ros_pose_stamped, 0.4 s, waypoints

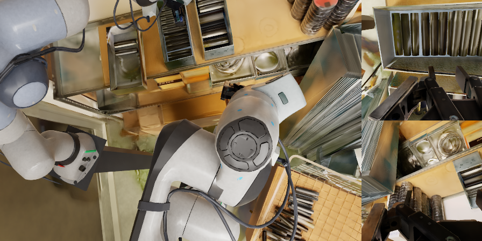R 352 -332 873, 47 1 -88, -3 100 -1, 87. L 596 7 649, -5 -1 -100, 86 50 -5, 36. Camera 162 -320 1505, 9 22 -97, 35 -92 -17
right_pose: {position: {x: 0.3521, y: -0.3320, z: 0.8734}, orientation: {x: -0.013, y: 0.970, z: 0.000, w: 0.243}}
right_gripper: {position: 0.0874}
left_pose: {position: {x: 0.5962, y: 0.0070, z: 0.6486}, orientation: {x: -0.500, y: -0.866, z: 0.017, w: 0.020}}
left_gripper: {position: 0.0358}

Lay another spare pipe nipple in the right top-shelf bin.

right_gripper: {position: 0.0880}
left_pose: {position: {x: 0.5037, y: 0.1649, z: 0.6445}, orientation: {x: -0.526, y: -0.851, z: 0.015, w: 0.004}}
left_gripper: {position: 0.0360}
